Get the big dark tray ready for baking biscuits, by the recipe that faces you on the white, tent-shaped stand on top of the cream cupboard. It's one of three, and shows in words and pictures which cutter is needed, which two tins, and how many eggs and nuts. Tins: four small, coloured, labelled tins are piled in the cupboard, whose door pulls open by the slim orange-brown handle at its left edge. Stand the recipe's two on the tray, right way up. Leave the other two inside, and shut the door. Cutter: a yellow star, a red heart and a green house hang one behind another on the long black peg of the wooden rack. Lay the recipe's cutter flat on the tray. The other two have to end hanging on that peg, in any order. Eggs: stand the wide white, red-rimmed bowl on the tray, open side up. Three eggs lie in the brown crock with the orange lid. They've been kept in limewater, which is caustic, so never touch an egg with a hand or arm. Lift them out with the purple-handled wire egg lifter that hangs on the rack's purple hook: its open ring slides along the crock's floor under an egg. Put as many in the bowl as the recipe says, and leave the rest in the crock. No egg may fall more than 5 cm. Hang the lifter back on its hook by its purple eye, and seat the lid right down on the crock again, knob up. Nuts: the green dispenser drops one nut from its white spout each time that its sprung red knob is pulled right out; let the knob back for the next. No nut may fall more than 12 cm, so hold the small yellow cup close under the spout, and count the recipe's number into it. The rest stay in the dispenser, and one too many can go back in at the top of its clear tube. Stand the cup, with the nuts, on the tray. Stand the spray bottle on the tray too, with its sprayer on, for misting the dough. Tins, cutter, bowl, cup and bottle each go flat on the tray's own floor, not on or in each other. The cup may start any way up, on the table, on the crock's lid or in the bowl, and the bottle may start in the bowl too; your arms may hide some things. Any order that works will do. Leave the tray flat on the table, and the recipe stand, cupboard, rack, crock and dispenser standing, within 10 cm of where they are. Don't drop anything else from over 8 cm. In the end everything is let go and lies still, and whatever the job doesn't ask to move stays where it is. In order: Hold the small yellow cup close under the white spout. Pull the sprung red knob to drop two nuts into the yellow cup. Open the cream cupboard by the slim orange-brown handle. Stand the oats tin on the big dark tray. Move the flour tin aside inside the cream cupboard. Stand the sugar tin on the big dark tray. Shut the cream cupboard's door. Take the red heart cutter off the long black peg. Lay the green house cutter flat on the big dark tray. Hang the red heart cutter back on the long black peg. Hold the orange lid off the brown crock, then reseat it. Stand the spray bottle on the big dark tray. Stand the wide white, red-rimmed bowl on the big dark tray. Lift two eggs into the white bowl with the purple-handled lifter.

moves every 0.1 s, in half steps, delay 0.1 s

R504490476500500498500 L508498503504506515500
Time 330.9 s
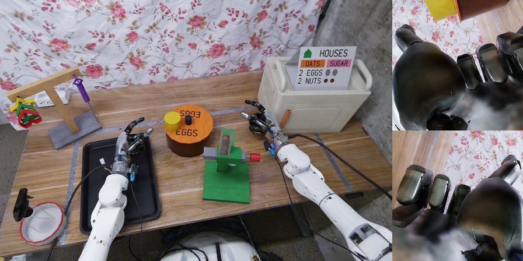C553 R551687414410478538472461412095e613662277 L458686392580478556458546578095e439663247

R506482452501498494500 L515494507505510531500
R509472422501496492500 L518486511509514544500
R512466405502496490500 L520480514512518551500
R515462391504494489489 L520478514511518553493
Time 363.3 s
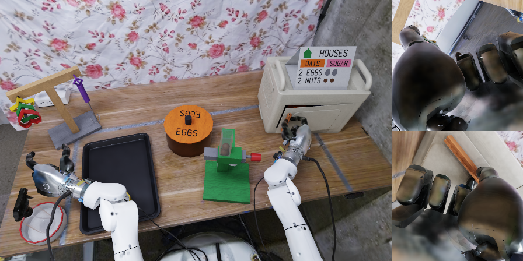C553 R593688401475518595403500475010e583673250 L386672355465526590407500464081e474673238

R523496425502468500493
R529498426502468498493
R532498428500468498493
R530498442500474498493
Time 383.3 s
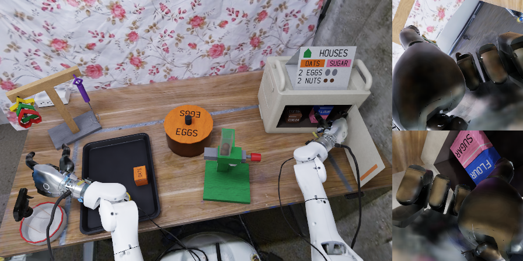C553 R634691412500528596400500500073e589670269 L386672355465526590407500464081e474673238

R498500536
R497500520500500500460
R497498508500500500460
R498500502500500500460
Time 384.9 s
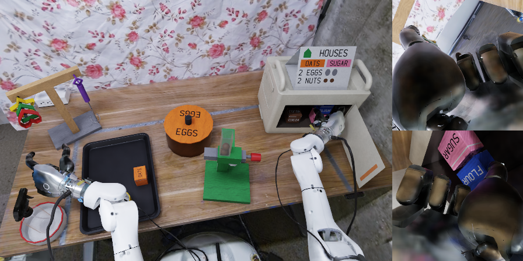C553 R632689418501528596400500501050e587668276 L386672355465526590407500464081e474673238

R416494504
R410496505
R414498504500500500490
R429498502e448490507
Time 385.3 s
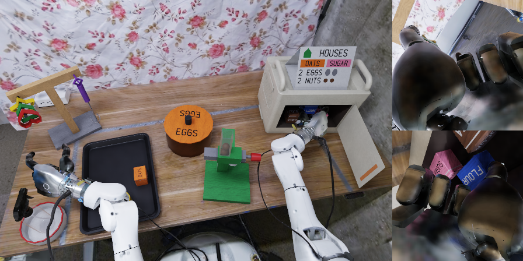C553 R616689418503528596400500503050e578668277 L386672355465526590407500464081e474673238

R440496504e454488508
R471506503
R494512501
R502508500500502498528
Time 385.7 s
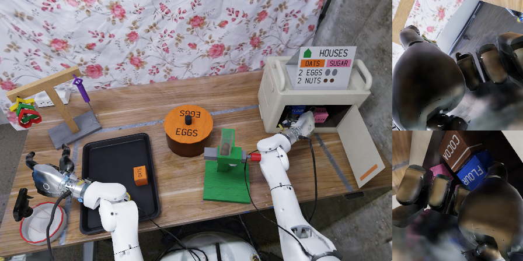C553 R606690418502528596400500502050e571666277 L386672355465526590407500464081e474673238

R502502500500502500528
R500500500500502500522
hold
hold
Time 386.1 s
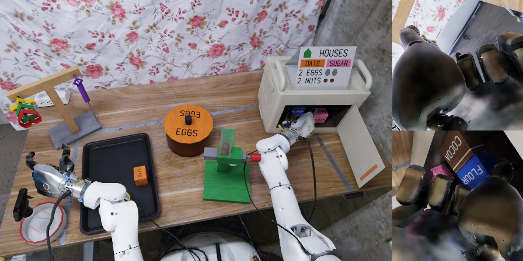C553 R606691418503528596400500504071e571666277 L386672355465526590407500464081e474673238

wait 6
R500498474
R501496445
R514508431494498501500
R526516431487498502500
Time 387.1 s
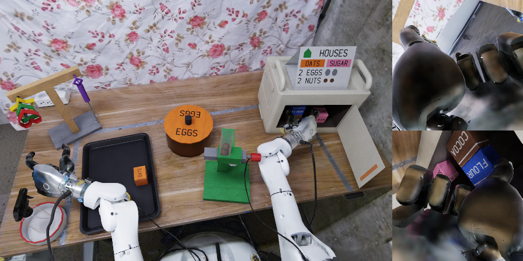C553 R607690412504528596400500504071e572668273 L386672355465526590407500464081e474673238

R564526458472500499500
R592536485460498499500
R602526499462500500500
R595520502465500500500
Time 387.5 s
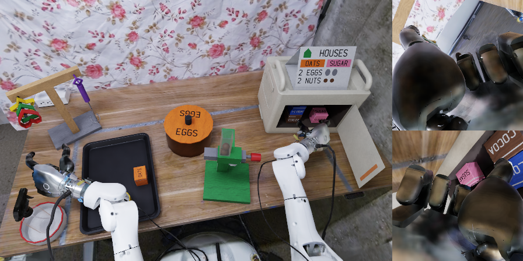C553 R620698405502550587400500502071e578670269 L386672355465526590407500464081e474673238

R570516504474500500500
R556510504480500499500
R524508502490500500500
R508500503
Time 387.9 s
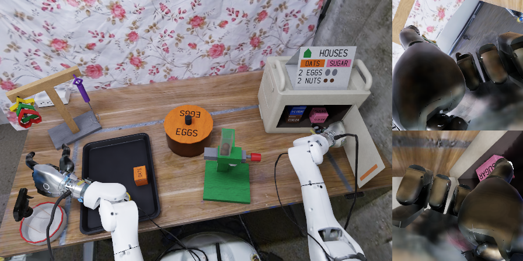C553 R633701405502564577400500502071e588668276 L386672355465526590407500464081e474673238

hold
hold
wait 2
R499502518
R498502536500498500500
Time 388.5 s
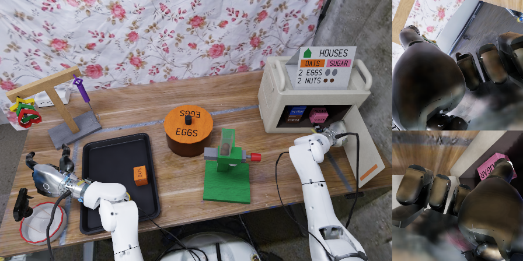C553 R634702406502564577400500503071e589668278 L386672355465526590407500464081e474673238

R500500549
R504500549
R503500543
R504500535
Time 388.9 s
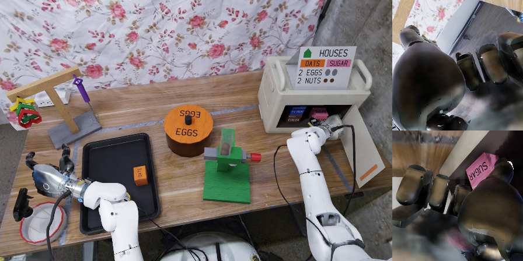C553 R633702414501564577400500502071e588665285 L386672355465526590407500464081e474673238

R503500519500500500460
R503500505500500500460
R502502498500500500460
R502502498500500500460
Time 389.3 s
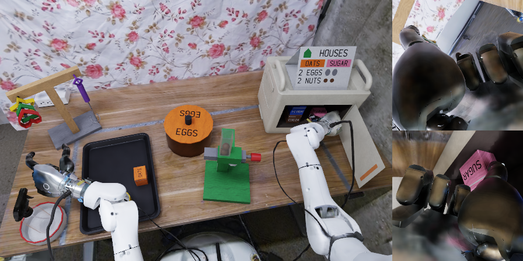C553 R633702418501564577400500501049e588663289 L386672355465526590407500464081e474673238

R504502499500500502460
hold
hold
hold
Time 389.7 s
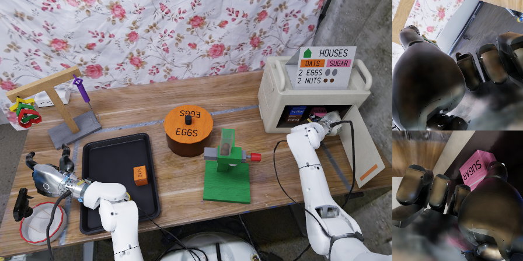C553 R634702418501564577400500501049e588663288 L386672355465526590407500464081e474673238

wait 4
R501496482498498500490
R499488467
R500488443500492498490
R496488426502486498490
R488494413501480496490
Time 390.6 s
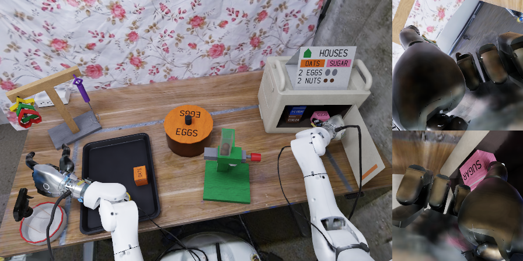C553 R634701410497565576400498497049e592666279 L386672355465526590407500464081e474673238

R473498410501474496490
R435498420502472498490
R405498429502472500490
R383498435502470500490
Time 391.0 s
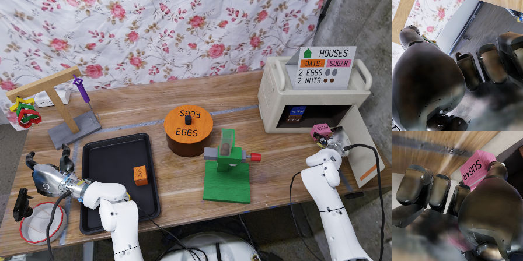C553 R626701393485565575402499481049e601671257 L386672355465526590407500464081e474673238

R387496434502470500490e505500412
R388496432500468500490e511494413
R388496430500466500490
R390496429502464500490
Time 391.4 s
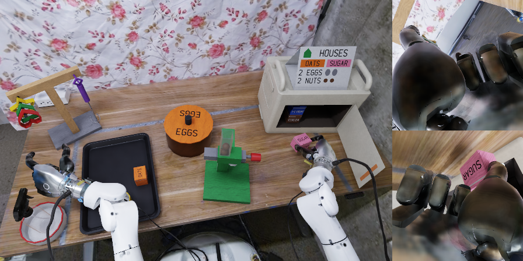C553 R604701380469564570408499461049e603671240 L386672355465526590407500464081e474673238

R393496425502462500490
R393496423500458500490
R391494423500456500490
R393492425502454498490
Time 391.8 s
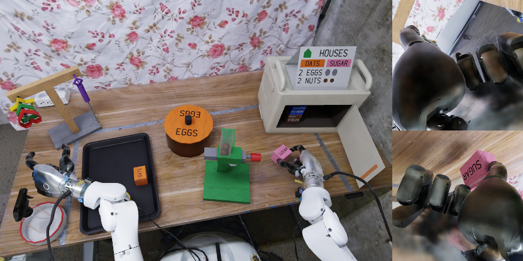C553 R583700365451564559422499437049e612665225 L386672355465526590407500464081e474673238

R393494425500452500490
R393496427500452500490
R392492433502452498490
R389494438500454498490
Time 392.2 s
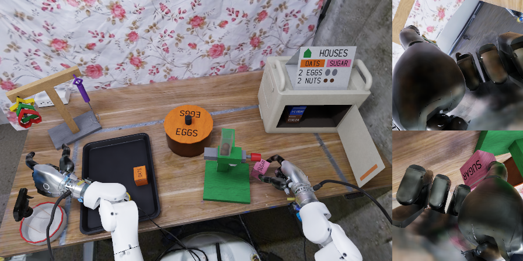C553 R562699351435564540448500415049e623657218 L386672355465526590407500464081e474673238

R384496442500454500490
R379494449502456500490e532496548
R379496457502460500490e520508560
R374500464500464500490
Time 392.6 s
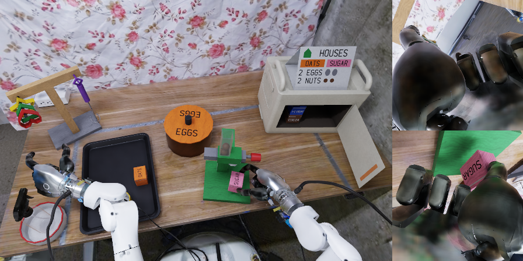C553 R539699339426565518476500403049e630654224 L386672355465526590407500464081e474673238

R371500470500466500490
R370500476502470500490
R370502480502474500490
R367502483502478502490
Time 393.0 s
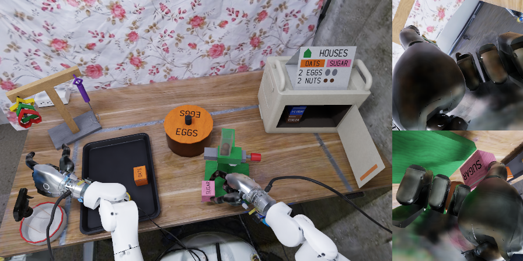C553 R515700333424566501498499400049e626661237 L386672355465526590407500464081e474673238

R364502487502480502490
R366504489502482502490
R366504491502484502490
R367506494502486502490
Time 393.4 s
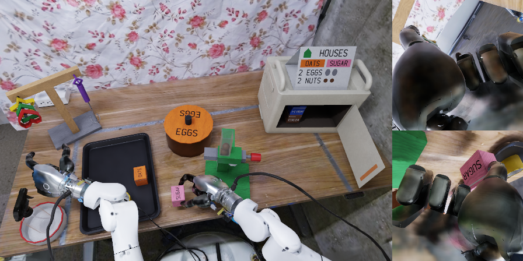C553 R489702331424565491510499401049e611669248 L386672355465526590407500464081e474673238

R369508494502488500490
R389514495502490500490
R407520496502492500490
R447532499
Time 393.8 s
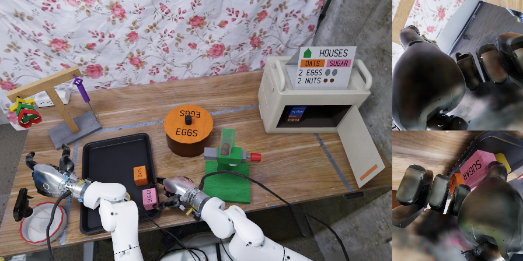C553 R466705330425565486517499402049e595672256 L386672355465526590407500464081e474673238

R476538498
R494532499
R494518499
R494508499500498502526
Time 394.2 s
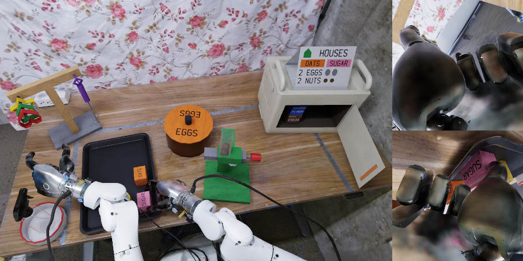C553 R462712330425565486518500402049e591673258 L386672355465526590407500464081e474673238

R498506498500498500526
R500506498500498500520
hold
hold
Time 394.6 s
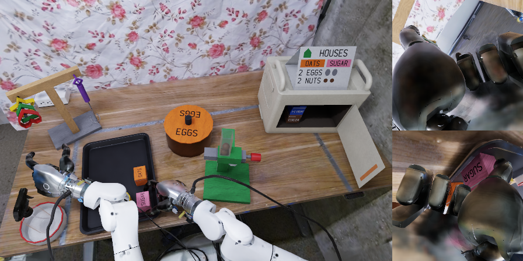C553 R462713330425564485519500402069e591673258 L386672355465526590407500464081e474673238

hold
R498496500
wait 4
R506472501
R515446505
R546444506502502500500
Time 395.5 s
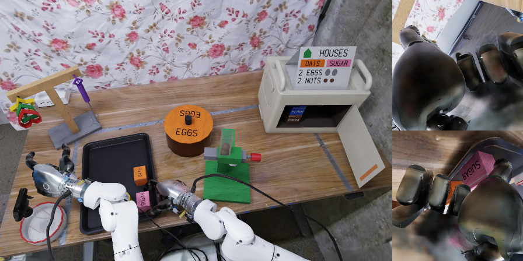C553 R462710330425564485520500402069e593672258 L386672355465526590407500464081e474673238

R572458506500504498500
R605486504
R621498504500504498500
R632506508501506494500
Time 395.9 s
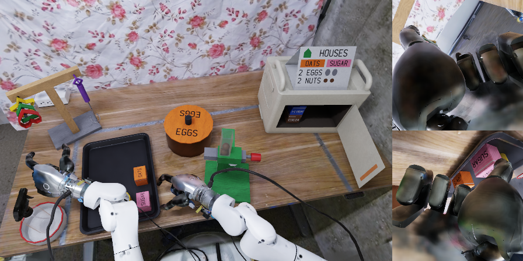C553 R478703331425565486518500402069e605670255 L386672355465526590407500464081e474673238

R631500508503506496500
R628490512503506496492
R632490512501506494492
R629480516501506496493
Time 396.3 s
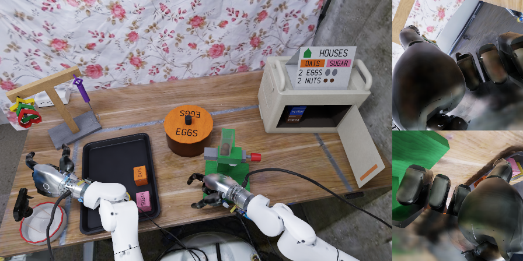C553 R504703332427567489515500401066e625662248 L386672355465526590407500464081e474673238

R631478518501506496500e589424477
R630476520501506494494e583418478
R628472522501504492495
R626468522501506492493
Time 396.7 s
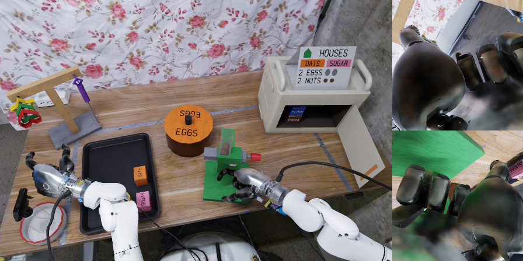C553 R529698335428569491512499401055e641648242 L386672355465526590407500464081e474673238

R627466526503506492495
R626466523501506494494
R631468526499508492500
R631464528499508492494
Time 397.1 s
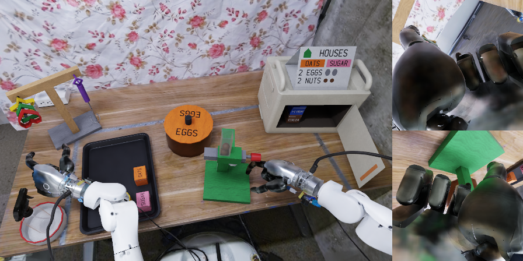C553 R553691339431572493509499400045e650635235 L386672355465526590407500464081e474673238

R629460530501508492495
R630458532501508492493
R628458532501508492495
R628456534501510492493
